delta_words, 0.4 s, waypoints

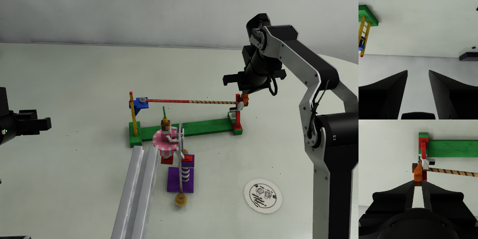R 194 559 609, -5 94 35, -99 0 -15, 12. L -330 449 410, -4 58 81, -100 0 -6, 35. Camera 708, 0 75 67, 100 0 0

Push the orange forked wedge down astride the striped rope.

R left 1 down 9 near 3 tipaway 0 close 12 L right 0 open 1
